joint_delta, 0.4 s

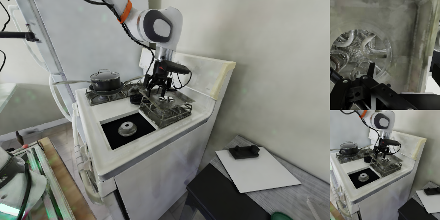R joints 16 16 -25 -113 11 115 -91, 533 -60 105, -23 7 -97, -94 23 24, 85. Camera 151 -411 353, 68 51 -53, 62 -78 5

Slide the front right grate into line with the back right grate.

R505429495534458394531504
